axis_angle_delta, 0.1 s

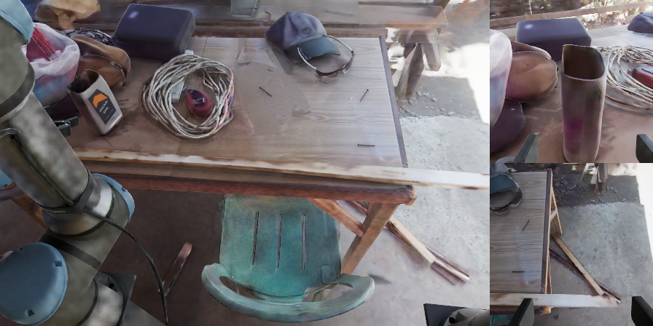R 376 -438 430, 49 1 -87, 2 -100 0, 88. L 424 552 140, 83 -30 -46, -34 -94 0, 88. Camera -111 -5 764, 56 11 -82, 11 -99 -6

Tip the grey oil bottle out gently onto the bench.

left position: 0.2 0.2 -0.5; rotation: -0.38 -0.84 -0.38 0.6
